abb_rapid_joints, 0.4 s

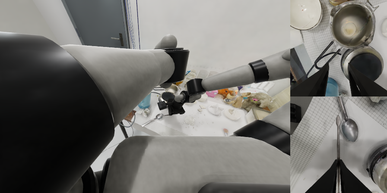R joints 38 148 64 -145 73 33 -30, 365 -104 74, -2 15 -99, 99 16 1, 5. L joints -77 -34 -66 2 49 53 -33, 598 -81 138, 20 -19 -96, -67 -74 0, 37. Torso joints 548. Base. Camera 61 59 548, 69 0 -72, 1 -100 0
T_ROB_R: MoveAbsJ [37.9,147.8,64.4,-145.4,72.8,33.2,-29.5], vmax, fine, tool0;
T_ROB_R: g_MoveTo 5.3;
T_ROB_L: MoveAbsJ [-77.5,-34.2,-66.1,2.1,48.8,53.5,-32.9], vmax, fine, tool0;
T_ROB_L: g_MoveTo 36.7;
Set_torso [547.8];
Set_base [0.0,0.0,0.0];

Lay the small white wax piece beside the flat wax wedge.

T_ROB_R: MoveAbsJ [38.8,147.8,64.7,-145.4,72.8,33.7,-28.5], vmax, fine, tool0;
T_ROB_R: g_MoveTo 0.0;
T_ROB_L: g_MoveTo 37.3;
Set_base [0.4,0.1,0.1];
